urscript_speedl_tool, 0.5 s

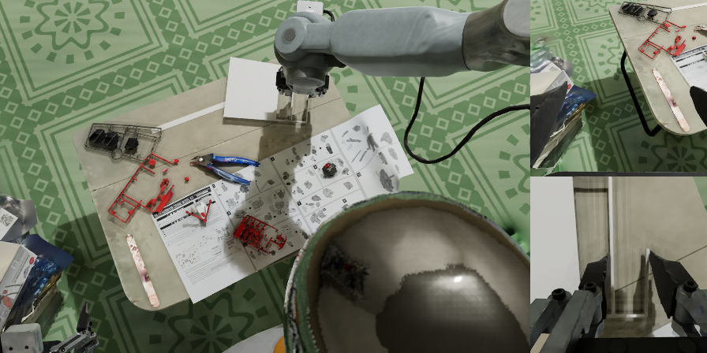R 67 1136 562, 2 98 21, 100 0 -8, 32. L -312 984 141, -5 60 80, 100 -3 8, 92. Camera 1160, 0 94 33, 100 0 0

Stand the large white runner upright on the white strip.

speedl(in_tool([-0.022, 0.028, -0.003, -0.15, 0.00, 0.67]), a=5) # right
rq_move(255) # right
speedl(in_tool([0.000, 0.000, 0.000, 0.00, 0.00, 0.00]), a=5) # left
rq_move(0) # left
